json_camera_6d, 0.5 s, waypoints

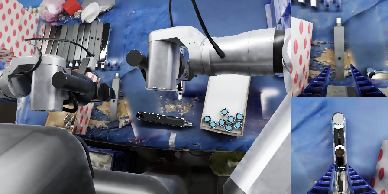R 119 -71 701, 28 -5 96, 96 -3 -28, 29. L -132 1 708, 29 7 96, 96 -7 -28, 47. Camera 707, -29 -21 -93
{"right": {"position": [0.119, -0.071, 0.701], "rotation": [-0.038, -0.999, -0.036, 0.959, -0.027, -0.284], "gripper": 0.029}, "left": {"position": [-0.132, 0.001, 0.708], "rotation": [-0.045, -0.996, 0.083, 0.956, -0.067, -0.284], "gripper": 0.047}}

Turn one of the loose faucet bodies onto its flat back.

{"right": {"position": [0.124, -0.067, 0.712], "rotation": [-0.029, -0.999, -0.036, 0.958, -0.018, -0.286], "gripper": 0.046}, "left": {"position": [-0.131, 0.001, 0.708], "rotation": [-0.046, -0.996, 0.083, 0.956, -0.068, -0.285], "gripper": 0.048}}
